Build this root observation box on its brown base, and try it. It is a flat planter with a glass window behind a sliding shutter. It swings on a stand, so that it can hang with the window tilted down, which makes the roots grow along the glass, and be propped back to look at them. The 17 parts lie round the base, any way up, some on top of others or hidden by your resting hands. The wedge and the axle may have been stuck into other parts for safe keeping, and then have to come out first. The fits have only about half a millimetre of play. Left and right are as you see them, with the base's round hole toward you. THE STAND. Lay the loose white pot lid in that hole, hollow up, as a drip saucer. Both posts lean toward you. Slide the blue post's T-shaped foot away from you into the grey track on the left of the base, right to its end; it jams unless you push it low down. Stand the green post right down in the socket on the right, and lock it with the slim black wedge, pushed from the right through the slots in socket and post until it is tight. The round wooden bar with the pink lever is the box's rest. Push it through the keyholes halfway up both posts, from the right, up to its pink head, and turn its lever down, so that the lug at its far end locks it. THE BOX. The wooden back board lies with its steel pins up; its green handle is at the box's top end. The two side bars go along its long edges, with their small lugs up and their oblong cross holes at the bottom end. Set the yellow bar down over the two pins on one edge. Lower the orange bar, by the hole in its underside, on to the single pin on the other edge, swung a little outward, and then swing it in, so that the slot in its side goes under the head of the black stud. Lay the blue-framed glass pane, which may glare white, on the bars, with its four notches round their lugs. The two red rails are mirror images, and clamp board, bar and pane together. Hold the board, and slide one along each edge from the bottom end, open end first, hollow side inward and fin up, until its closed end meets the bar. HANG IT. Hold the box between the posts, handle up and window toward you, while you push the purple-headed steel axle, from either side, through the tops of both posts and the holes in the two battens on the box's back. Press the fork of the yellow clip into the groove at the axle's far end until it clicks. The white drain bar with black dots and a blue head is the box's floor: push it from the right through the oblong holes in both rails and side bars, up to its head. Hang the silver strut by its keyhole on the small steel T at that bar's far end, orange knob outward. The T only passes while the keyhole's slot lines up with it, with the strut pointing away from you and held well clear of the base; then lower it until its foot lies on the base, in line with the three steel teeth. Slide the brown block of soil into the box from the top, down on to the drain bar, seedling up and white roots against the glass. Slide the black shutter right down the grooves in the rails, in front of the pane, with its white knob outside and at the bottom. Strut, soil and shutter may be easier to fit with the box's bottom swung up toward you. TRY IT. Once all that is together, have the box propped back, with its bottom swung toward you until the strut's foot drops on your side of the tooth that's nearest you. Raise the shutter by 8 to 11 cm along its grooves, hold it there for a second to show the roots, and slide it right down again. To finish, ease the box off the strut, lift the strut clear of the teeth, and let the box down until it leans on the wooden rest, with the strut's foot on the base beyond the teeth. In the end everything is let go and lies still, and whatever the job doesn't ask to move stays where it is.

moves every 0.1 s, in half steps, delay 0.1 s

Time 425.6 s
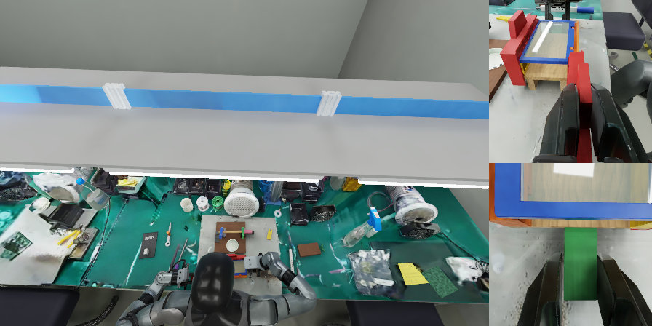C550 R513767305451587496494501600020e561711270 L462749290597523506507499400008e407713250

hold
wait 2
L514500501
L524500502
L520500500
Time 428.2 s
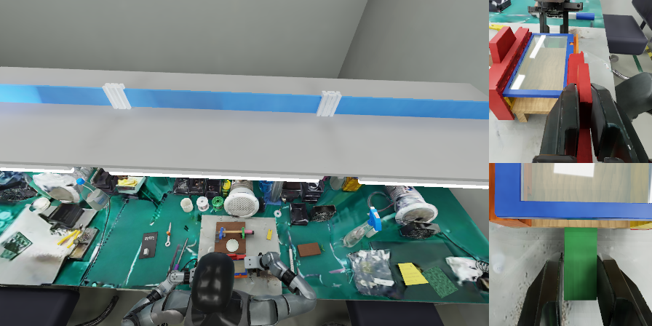C550 R513767305451587496494501600020e561711270 L475749290597523506506500400008e409718252

L510502499
L510502499
L508504499
L506504499
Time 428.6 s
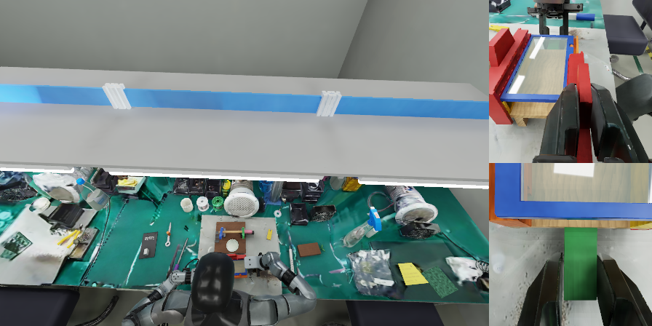C550 R513767305451587496494501600020e561711270 L476749291597523506506500400008e409718252

L504504500
hold
hold
hold
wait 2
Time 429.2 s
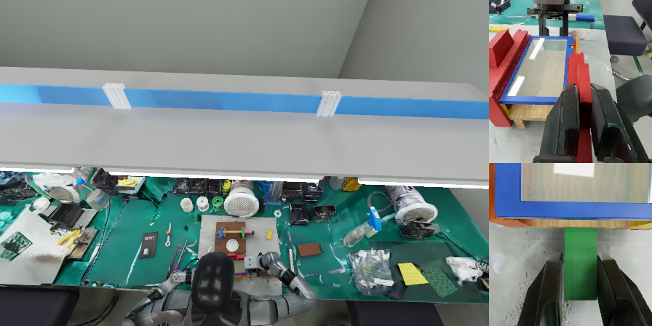C550 R513767305451587496494501600020e561711270 L477749291597522506506500400008e409719253

hold
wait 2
L510502501
L520502500
L526502502
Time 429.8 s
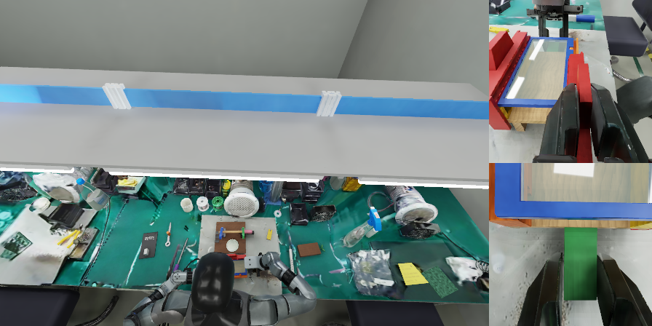C550 R513767305451587496494501600020e561711270 L478749291597522506506500400008e410719253

L526502502
L518502500
L516502501
L516502501
